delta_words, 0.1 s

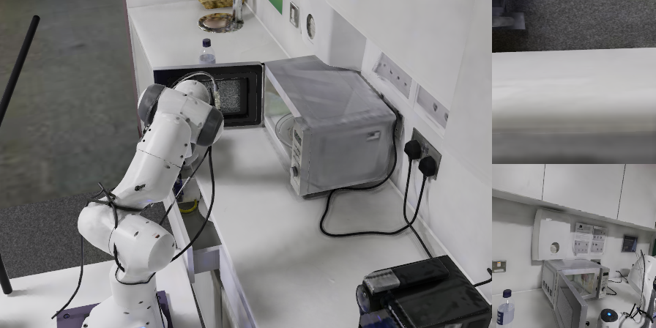R -239 1365 1644, 3 100 -1, -26 2 97, 87. Camera 1201, 0 60 80, 100 0 0

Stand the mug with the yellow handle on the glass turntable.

R away 1 tipaway 0 close 1
